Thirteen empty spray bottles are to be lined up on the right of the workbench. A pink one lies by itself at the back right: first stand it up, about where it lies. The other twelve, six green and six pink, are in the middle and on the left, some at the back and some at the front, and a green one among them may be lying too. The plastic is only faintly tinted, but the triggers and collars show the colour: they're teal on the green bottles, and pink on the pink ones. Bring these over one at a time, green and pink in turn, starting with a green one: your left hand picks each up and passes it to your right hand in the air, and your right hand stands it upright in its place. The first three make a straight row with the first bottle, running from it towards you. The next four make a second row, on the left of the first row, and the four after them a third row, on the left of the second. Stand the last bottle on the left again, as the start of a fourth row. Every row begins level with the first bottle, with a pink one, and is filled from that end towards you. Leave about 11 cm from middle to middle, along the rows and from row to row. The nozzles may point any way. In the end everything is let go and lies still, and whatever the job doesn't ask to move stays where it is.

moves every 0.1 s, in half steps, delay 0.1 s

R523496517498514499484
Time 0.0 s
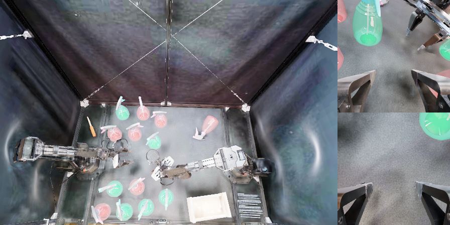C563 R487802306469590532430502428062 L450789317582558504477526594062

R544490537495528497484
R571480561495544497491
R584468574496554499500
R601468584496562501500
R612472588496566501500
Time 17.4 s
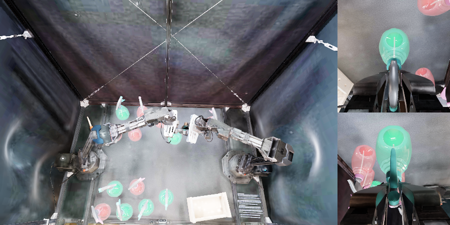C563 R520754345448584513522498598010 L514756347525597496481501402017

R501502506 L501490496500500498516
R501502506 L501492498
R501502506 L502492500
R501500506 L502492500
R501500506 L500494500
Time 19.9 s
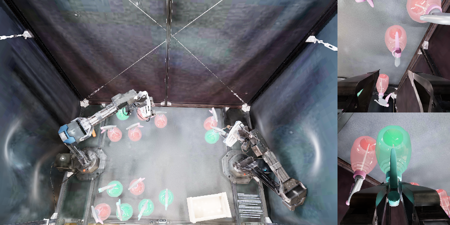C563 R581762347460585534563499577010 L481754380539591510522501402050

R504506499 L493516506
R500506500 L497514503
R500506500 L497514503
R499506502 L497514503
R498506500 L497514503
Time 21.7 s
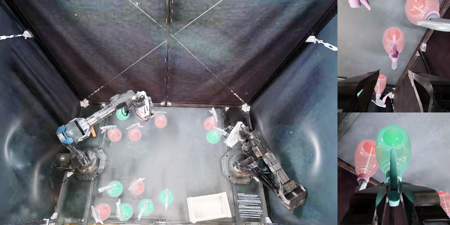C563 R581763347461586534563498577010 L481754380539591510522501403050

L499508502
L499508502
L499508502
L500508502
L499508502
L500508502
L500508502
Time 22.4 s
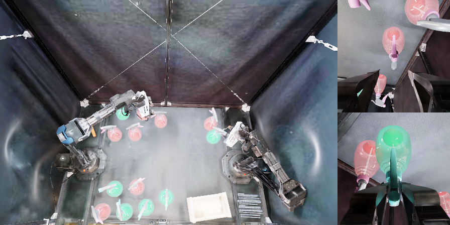C563 R581763347461586533563498577010 L481754380539591510522501403050

L500508502
R500508500499500502491 L505522503
R500518498 L509536504
R502528500497502505491 L516550504
R504534499 L519556503
R504532501 L521556503
R502530500 L520550499
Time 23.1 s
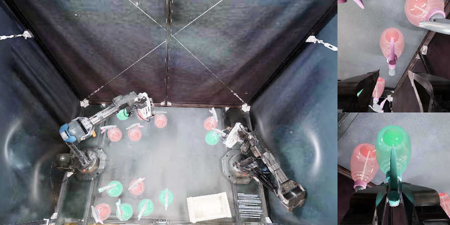C563 R581768346460586532563501577010 L483763382539591510523501403050

R502522500 L517538496
R502516500 L515528494
R502510500498500500533 L511518493498502500460
R502504500498500500533 L507510494498502500460
R502502500498500500525 L504506493498502500461
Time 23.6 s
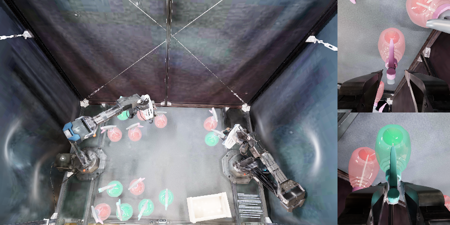C563 R581771346459586532563501577036 L485768383539592510523500403019

R502502501500500500506 L504506493500502502480
L503502495500502502490
L503502495500500500490
L503504495500500500490
R506496499 L503500495
R509488496 L502494493
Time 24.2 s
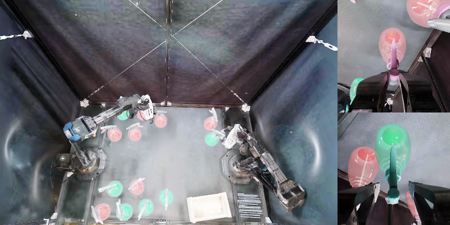C563 R581771346459586531563501578041 L485768382539591510523500403010

R517470487 L502480493
R521450485 L503464495
R525434484 L520454483500506500490
R529428483 L536450471500512500490
R504424491500492502500 L554458452499518502490
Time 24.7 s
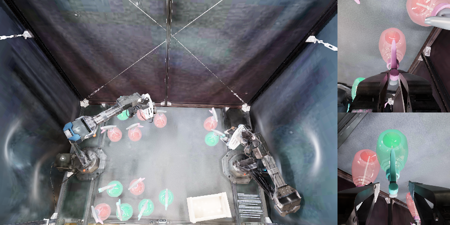C563 R586764342460587530563502578041 L487763381538592508520500402010

R477422498497482503500 L564468441499522502490
R436430501490470502500 L570472433499526502490
R413438505486462501500 L573472430499526502490
R388448507487460497500 L575474428500526500490
R379454509488462495500 L576474426500526500490
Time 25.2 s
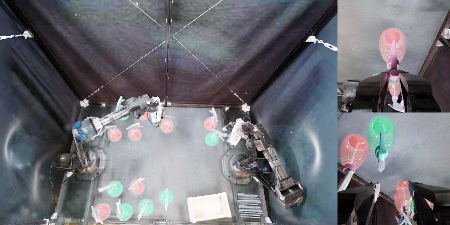C563 R573751343455588514547510588041 L500758368536593500503499400010

R368460508498464492500 L576476424501526498490
R364462509504468491500 L574478424501526498490
R366466506510472491500 L569476429501522496490
R368470506515478492500 L563476431503520495490
R384474504517484496500 L554476443502516493490
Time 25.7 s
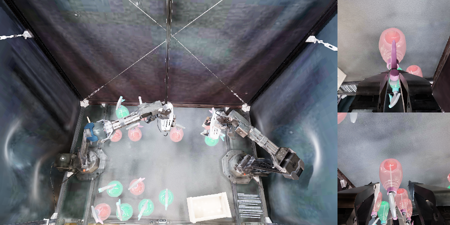C563 R547748345461592503527508596041 L514756355536593495488499401010

R398476503518486498500 L550474451502512491490
R438478501513492501500 L532480470501506494490
R473478500509496504500 L515482484
R494476501505500505500 L506486492
R498476500505500505500 L505488495
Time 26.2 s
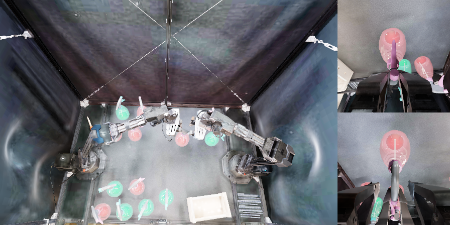C563 R532748345464593506520501598041 L521754348538592493481500402010

R498476500503500505500 L503488495
R500476498503500505500 L504488493
R500478498503500505500 L504490493
R500476498503500505500 L503488495
R500478498503500505500 L502488493
R500478498503500505500 L503488495
R500478498503500505500 L502488493
R500478498503500505500 L502488493
R500476498503500505500 L503490495
R500476498503500505500 L502490493
R500478498503500505500 L502488493
R500476498503500505500 L503488495
R500476498503500505500 L503488495
R500478498503500505500 L503488495
R500476498503500505500 L502488493
R500476498503500505500 L502488493
R500476498503500505500 L503488495
R500476498503500505500 L502488493
R500476498503500505500 L503490495
R500480498 L503490495
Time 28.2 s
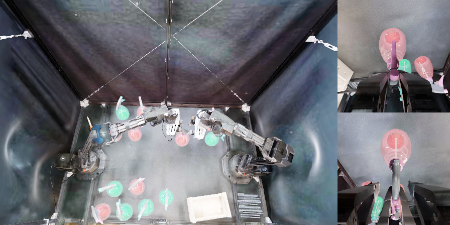C563 R531747346464593507520500598041 L521753348538592493481500402010

R501486496 L503490495
R501490498 L503490495
L503488495
L502488493
L503488495
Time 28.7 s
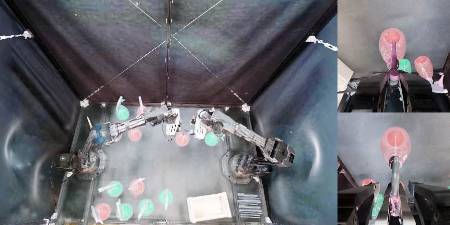C563 R531745345463592508520500598041 L521753348538592493481500402010

L503490495
R494512501 L503490495
R488528503502502501500 L503490495
R484546504 L503492495
R484562502500502500500 L501490496
R484564504 L503492495
R486564503 L503492495
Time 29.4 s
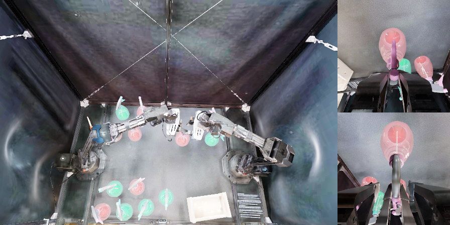C563 R528750347459591511522498598041 L521753348538592493481500402010

R490552500 L501492496
R494542499 L501492496
R500530498497500497460 L503492495
R504524499497500497460 L501492496
R506520499497500495472 L501492496
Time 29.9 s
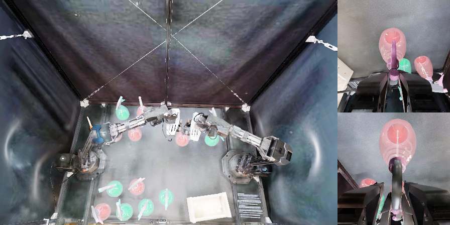C563 R525755346459591510521499598011 L521753348538592493482500402010

R507518502499500494490 L502492493
R507518502499500494490 L502492493
R507518502499502496490 L502492493
R507518502 L502494493500502498524
R507518502 L502494493500502498524
R506516501 L502492493500502498519
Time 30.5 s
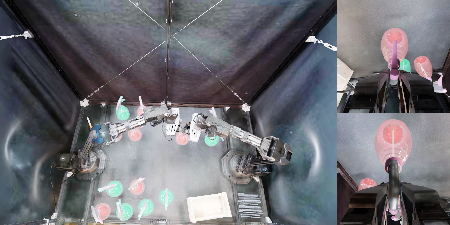C563 R525755347459591510521498598010 L521753348538592493481500402021

R506518501 L501494496
R506518501 L502492493
R506518501 L501492496
R506518501 L503494495
R506518501 L499486496501500498519
R506518501 L495478497501500498519
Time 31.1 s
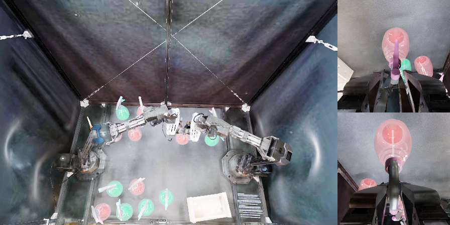C563 R525755347459591511521498598010 L521753348538592493481500402040

R522526497495492489491 L487458499501500498511
R537532493492482483491 L480438501
R550534486493464481491 L474422502
R555532482496452483491 L468410506
R559524471498436484491 L469424483501512498500
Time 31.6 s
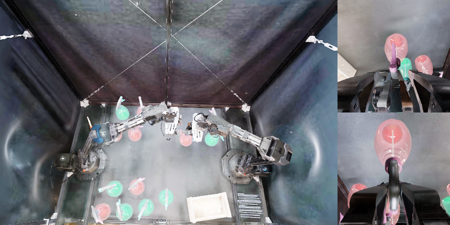C563 R531759344466594502500498600010 L518745347537593492480500402050

R561518462499426486491 L469444456502526501500
R564514457497416488491 L470468421503542505500
R565514455496412491491 L474480393504554507500
R568512457497408495491 L475492372502562508500
R569512454495404497491 L473504365499566506500
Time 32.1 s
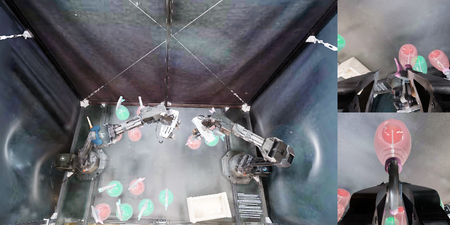C563 R542760336477596486443498582010 L513741335529594485456499410050

R569510456493400498491 L469514359499570504500
R571512456491398498491 L467518360499572504500
R572512459490400500491 L467520358497572503500
R573512463488400501491 L466524356496572501500
R575514469489404499491 L467526360493570498500
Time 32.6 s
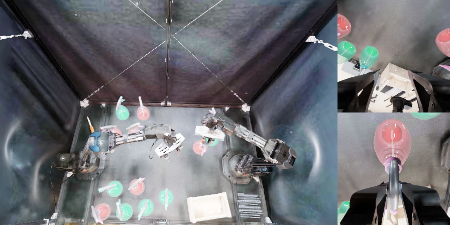C563 R556760326496595470400498506010 L508748301512595471413496451050

R574516474489408499491 L468528362493568496500
R571518480491414496491 L470528371492562494500
R568522485490418494491 L471530382492556492500
R561526495494432491491 L475530399492546494500
R554528501497442488491 L479526415492538494500
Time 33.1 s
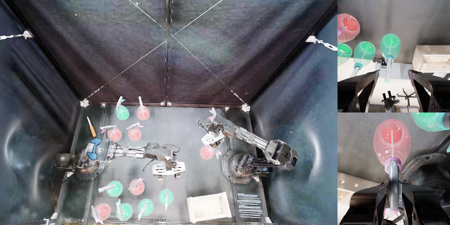C563 R569763323516594469415497447010 L503753276502593464400499492050

R535520502500466490491 L488516450495524497500
R520514499498486492491 L495512479498510499500
R512510497497496497491 L499508494
R509508496 L498506500
R509508496
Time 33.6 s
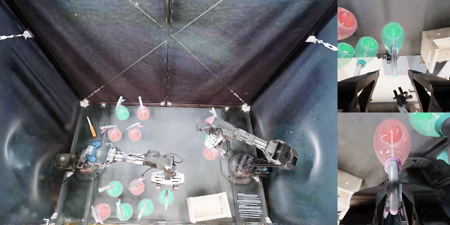C563 R574765323525593474427500431010 L501755267499592461400501505050

R509508496
R507508496
R507508496
R509508496
R509508496
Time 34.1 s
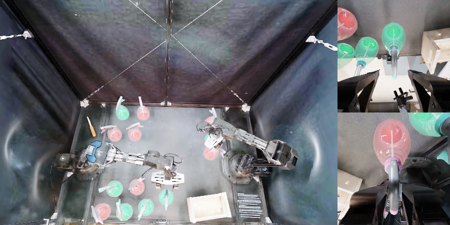C563 R574765323525593474427500431010 L501756267499592462400501505050

R509508496
R507508496 L500496500
R509508496 L500496500
R505506497 L500496500
R506506499 L500496500
R506504499 L500496502
R506504499 L500496500
R503504497 L500496500
R503504497
R504504499 L500496500
R504504499 L500496500
R504504499
R504506499 L500496500
R504504499 L500496500
R504504499 L500496500
R503504497 L500496500
R505504495497500497491 L501510494
R509504494497502495491 L499524488
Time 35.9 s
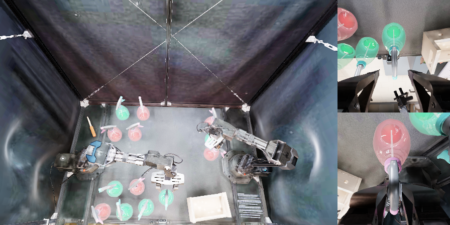C563 R574765323525593473428500431010 L501757267499592462400501505050

R512510491496502493491 L498542482
R514516488494502491491 L496552474
R512522489494500491491 L495550472
R510524489496500493491 L495546472
R506522492497500495491 L495536481
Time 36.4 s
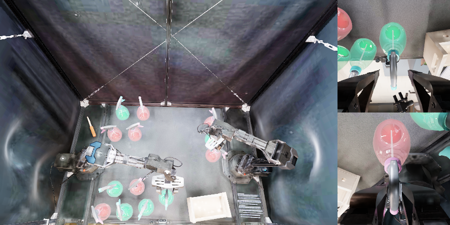C563 R576767321529591471427501431010 L501766264499592461400501505050

R505518495 L497528486
R503512495497500497533 L496516493500502502460
R503508495497500497533 L495510495500502502460
R501506496497500497525 L497508495500500502462
R501506496498500499506 L497508495500500502481
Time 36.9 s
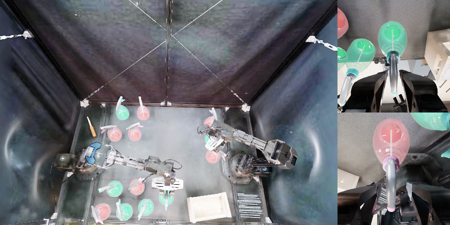C563 R577769321529591470427501431041 L501769262500592461400502505010

R501504496 L495508495500500502490
R503504495 L495508495500500502490
R503504495 L495508495500500502490
R500498498 L497504495
R499490502 L497500495
R490470509 L495484495
R482454517 L497468495
R477442522 L501462504500496502490
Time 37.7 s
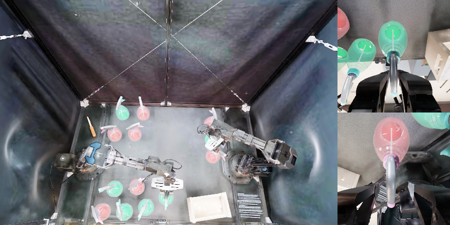C563 R576766321530590470428501431041 L501768262499592462400501506010

R475436525 L505466511500490502490
R468440514499480506500 L508474525501482504490
R461448501498458515500 L511480534501476504490
R452454481496430524500 L513482546501472504490
R447458468493414529500 L514478548500472502490
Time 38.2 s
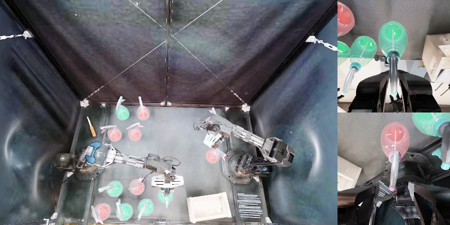C563 R569753323529592475445495417041 L502763267500593462400498494010

R442464459494400532500 L512484549501470504490
R439468453494394532500 L509488551501468504490
R438470447496388534500 L509494553501466506490
R435472444498384533500 L509494553501464506490
R432476441499380531500 L510494555499464506490
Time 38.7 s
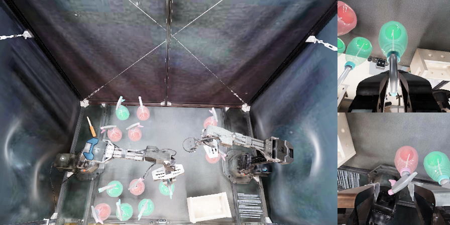C563 R558747314522597490518486403041 L504760276505593463404495474010

R429478439503380528500 L511494553499464504490
R429480437508380525500 L513494552499464504490
R429482437510382524500 L513494552499464504490
R425486438515384519500 L514492548499468502490
R424486441519388518500 L515492546500472500490
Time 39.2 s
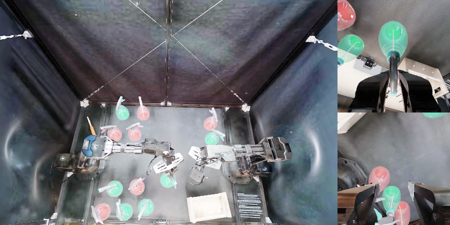C563 R543743300502600509595501468041 L507759288512593465415492448010

R421490445522396515500 L518490539501478498490
R421492447526402514500 L519490534501480496490
R421496456530412511500 L523484525502486491490
R422498461531420509500 L526480520503490489490
R432504474530438505500 L526476512503494489490
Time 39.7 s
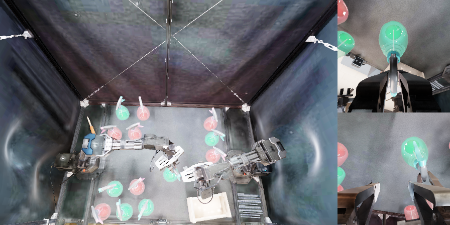C563 R526742290483596523590505543041 L511758295519593468421495439010

R440506484530450503500 L525472508503496487490
R463502491517472502500 L517482504502498491490
R482498492507488502500 L511492501
R491494496 L506494501
R495494497 L504498501
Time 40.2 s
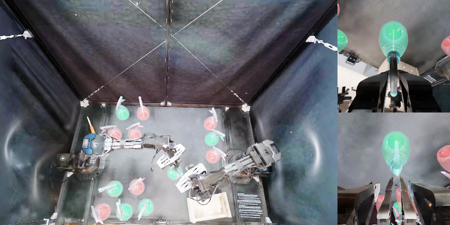C563 R520744288477592531579499561041 L513754296524592470422500438010

R495494497 L504498501
R497494497
R497494497
R497494497
R495494497
R497494495
R497494497
R497494497 L502504500
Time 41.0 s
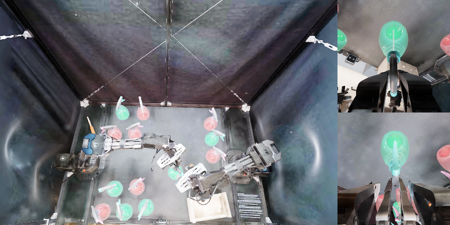C563 R520744288477592531579499561041 L514754296525592470422501438010

R497494497
R497494497
R495494497 L500506500
R497494497 L500506500
R497494497
R497494497
R497494495
R497494495
R497494497
R497494497
R497494497
R497494495
R497494497
R497496497
R497496497
R497496497
R494510499
R490524502500500500500
R488542509
R487554515503502495500
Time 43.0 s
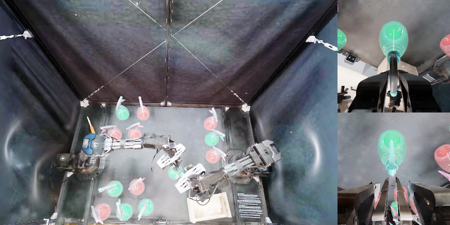C563 R518746288476592530578500563041 L514754296525592470422501437010

R488554519503504495500
R491552521
R494540518
R496530516
R499518513500502498460
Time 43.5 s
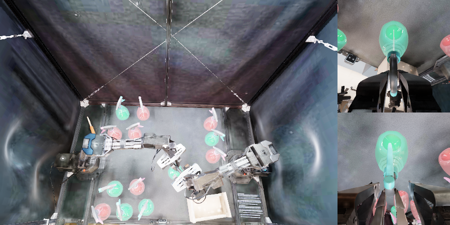C563 R516754290477592531578499562041 L514754296525592470422501437010

R500512510500502498460
R502508510500502498473
R499506506500502500490 L503496505
R499504506502502500490 L503496505
R499504506502502500490 L503496505
R499506506 L503496505501498498524
R499506506 L503498505501498498524
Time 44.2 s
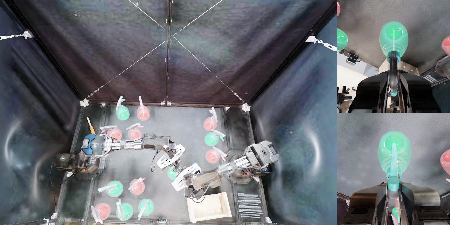C563 R516755290478593531579498562010 L513755295524592470422500438014

R499504506 L503496505500498498519
R499504506 L499496502
R499504506 L499498502
R499504506
R499504506
R499504506 L495490505500500500519
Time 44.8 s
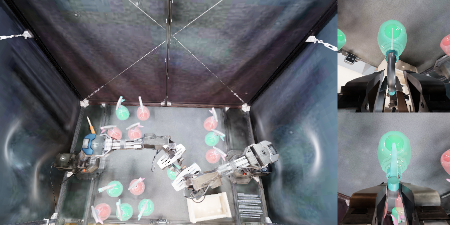C563 R516755290478593531579498562010 L514755295525592470422501437032

R499504506 L494482508500500500519
R517508496500498500490 L489462515500500500511
R534516486500496498490 L486442518
R559510479500498500490 L485426522
R576506475500502500490 L481416523
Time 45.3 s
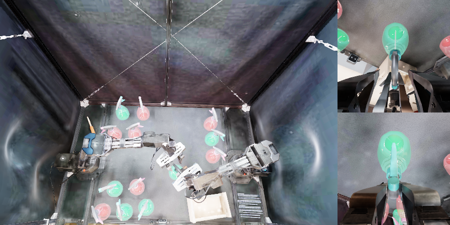C563 R520758290479593531579497561010 L512750298523592470422499437050

R592502481502506501490 L464432511505520497500
R602502487502508501490 L446452499510542498500
R610502494503510503490 L425476481514566499500
R613504497503510503490 L413490472514580499500
R614508501502510501490 L402508460511592501500
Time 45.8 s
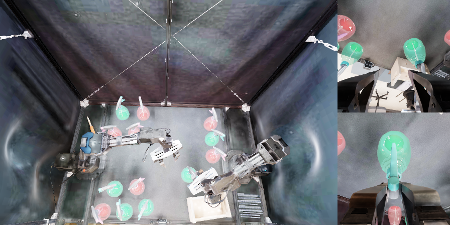C563 R541758287480592534584499555010 L501744298513595470406502467050

R612508501500508502490 L394518454509600504500
R611512506500508502490 L392526455503602505500
R607514507500506502490 L391530453499604506500
R599518510500504500490 L397532458494600508500
R593522510498502499490 L402530460491594506500
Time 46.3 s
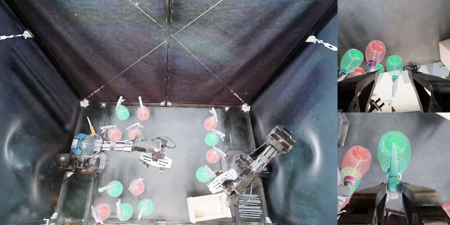C563 R562759287479592534587502549010 L482751289488595472407499537050

R579524511 L415524465489580505500
R569524512501500494490 L426520469489570505500
R543520508502500493490 L454508482493542504500
R521512503 L475498492496518501500
R508508500 L489494499
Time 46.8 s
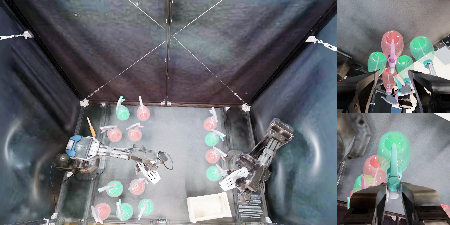C563 R576763289480592533588502547010 L467757282470592476437499577050

R504506499 L494492499
R504506499 L494492499
R504508501 L496492501
R504506499 L496492501
R504508499 L496492501
R504506499 L496492501
R504506499 L496492501
R504506499 L496492501
R502506500 L496492501
R502506500 L496494501
R504506499 L498496500
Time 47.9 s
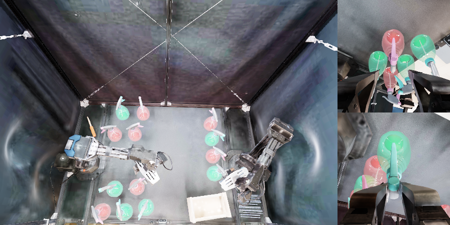C563 R576763289481592533588502547010 L467757282471593476437500578050

R504506499
R504504499
R502504500
R502504500
R502504500
R502504500
R502504500
R502504500
R502504500
R502504500
R502504500
R501512498 L495512497
R501518496 L492524492
R501524494 L487540489
R501526494 L484548485
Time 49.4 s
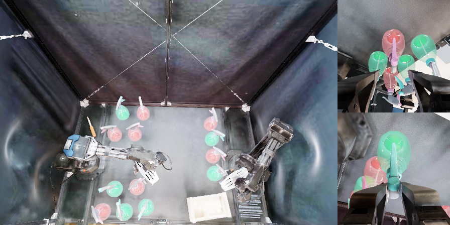C563 R577765289481592533588501547010 L466759282471593476437500578050

R501520496 L484548483
R501516498 L484544485
R501510498 L487534489
R501506498 L490526492
R501504498501498498532 L494514493500502500460
